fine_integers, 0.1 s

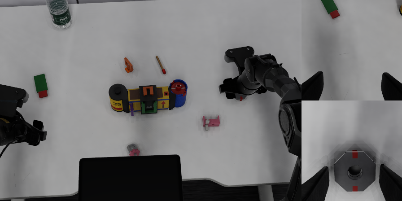R 384 -262 24, 25 3 -97, 14 -99 0, 59. L 237 288 174, 45 -13 -88, -27 -96 0, 66. Camera -193 17 1144, 45 -2 -89, -5 -100 0
38374,-26169,2422,-30924,-2177,-3910,5868,23667,28774,17400,29565,-4035,7413,6625

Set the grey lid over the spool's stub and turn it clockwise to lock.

38426,-26193,2013,-30958,-2220,-4105,5976,23665,28796,17403,29569,-4020,7414,6666
